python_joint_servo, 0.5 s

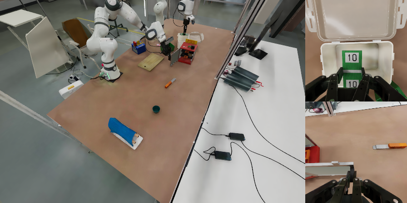R joints 120 52 -69 -126 35 157 45, 456 -97 134, 58 -11 -81, -17 -99 2, 11. L joints 2 -11 -17 -153 -4 142 -32, 402 442 145, 0 0 -100, 38 -93 0, 49. Camera 882 -1151 891, -31 49 -81, 86 51 -2
right.servo_j([2.100, 0.904, -1.196, -2.200, 0.616, 2.741, 0.783])
right.gripper.move(0.011)
left.servo_j([0.042, -0.184, -0.294, -2.665, -0.064, 2.478, -0.558])
left.gripper.move(0.049)

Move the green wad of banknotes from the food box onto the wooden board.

right.servo_j([2.093, 0.896, -1.189, -2.203, 0.630, 2.743, 0.790])
right.gripper.move(0.035)
left.servo_j([0.024, -0.287, -0.292, -2.626, -0.093, 2.339, -0.551])
left.gripper.move(0.027)
